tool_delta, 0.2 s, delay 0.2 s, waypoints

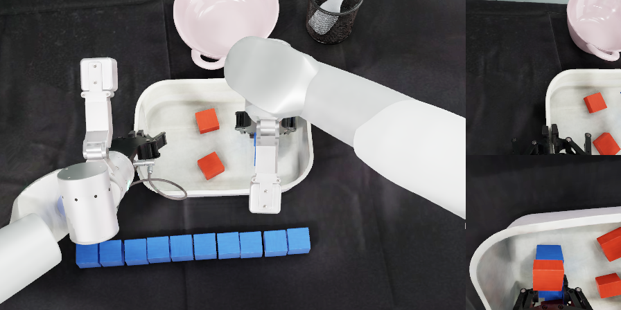R 48 1079 443, 1 99 14, -100 1 3, 30. L -142 1042 417, 10 76 64, 99 -15 2, 4. Camera 1110, 0 94 35, 100 0 0

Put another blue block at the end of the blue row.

R494500450499500500470 L500500500500500501496
